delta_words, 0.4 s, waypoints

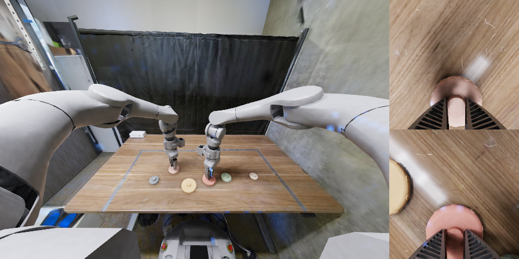R 101 601 454, 0 100 0, 67 0 74, 24. L -140 606 536, 0 100 0, 65 0 -76, 24. Base. Camera 643, 1 49 87, 100 -1 0

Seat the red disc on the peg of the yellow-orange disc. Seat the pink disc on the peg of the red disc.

R left 25 up 31 near 12 tipaway 0 close 7 L left 2 up 15 away 1 tipaway 0 close 6 B499500500
